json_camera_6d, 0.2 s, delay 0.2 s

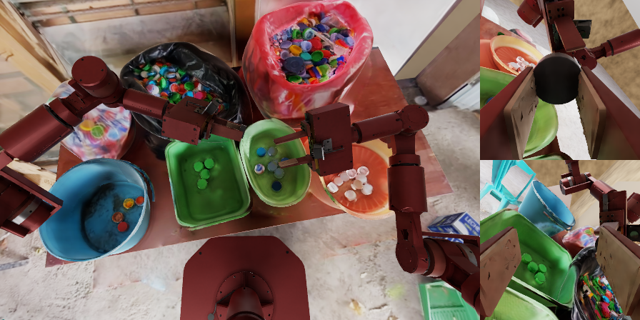R 92 -16 495, -97 26 3, -25 -89 -39, 48. L -7 -62 505, 96 29 4, -12 51 -85, 22. Base. Head 0 68. Camera 669, -1 -36 -93
{"right": {"position": [0.092, -0.016, 0.495], "rotation": [0.071, 0.383, -0.921, -0.247, -0.888, -0.388], "gripper": 0.048}, "left": {"position": [-0.007, -0.062, 0.505], "rotation": [0.264, -0.810, -0.523, -0.118, 0.512, -0.851], "gripper": 0.022}, "base": [0.000, 0.000, 0.000], "head": [0.000, 1.185]}

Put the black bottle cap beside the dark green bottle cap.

{"right": {"position": [0.098, -0.022, 0.455], "rotation": [0.269, 0.521, -0.810, -0.003, -0.840, -0.542], "gripper": 0.049}, "left": {"position": [0.030, -0.038, 0.467], "rotation": [0.061, -0.831, -0.554, -0.255, 0.523, -0.813], "gripper": 0.009}, "base": [0.000, 0.000, 0.000], "head": [0.000, 1.184]}
